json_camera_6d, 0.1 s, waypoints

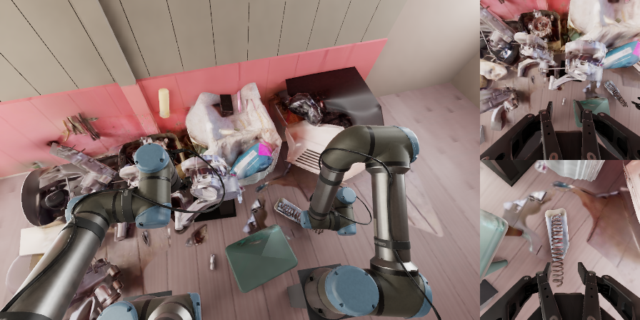R 404 278 1238, -16 40 90, 65 -64 40, 59. L -230 117 826, -5 38 92, 95 -26 16, 51. Camera 1387, 0 -53 -85
{"right": {"position": [0.404, 0.278, 1.238], "rotation": [-0.741, -0.652, 0.160, 0.652, -0.643, 0.402], "gripper": 0.059}, "left": {"position": [-0.230, 0.117, 0.826], "rotation": [-0.302, -0.887, 0.348, 0.952, -0.261, 0.162], "gripper": 0.051}}

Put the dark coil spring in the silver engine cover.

{"right": {"position": [0.407, 0.255, 1.220], "rotation": [-0.748, -0.633, 0.198, 0.652, -0.645, 0.399], "gripper": 0.059}, "left": {"position": [-0.230, 0.117, 0.826], "rotation": [-0.300, -0.888, 0.349, 0.952, -0.258, 0.162], "gripper": 0.051}}
